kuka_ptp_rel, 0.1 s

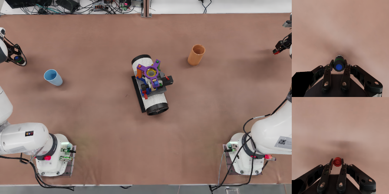R joints -10 41 -25 -90 27 119 -56, 584 -840 88, -5 16 -99, 19 -97 -17, 31. L joints 7 37 24 -104 -23 137 0, 555 854 58, 1 0 -100, 71 -70 0, 40. Camera -87 14 1038, 35 0 -94, -1 -100 0

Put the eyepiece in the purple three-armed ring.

R: PTP_REL {A1 -0.06, A2 -0.62, A3 0.51, A4 0.49, A5 0.61, A6 -2.95, A7 1.17}
R: GRIP(0.0)
L: PTP_REL {A1 -0.20, A2 -1.78, A3 -0.28, A4 -0.82, A5 -0.17, A6 -1.01, A7 0.67}
L: GRIP(0.0)
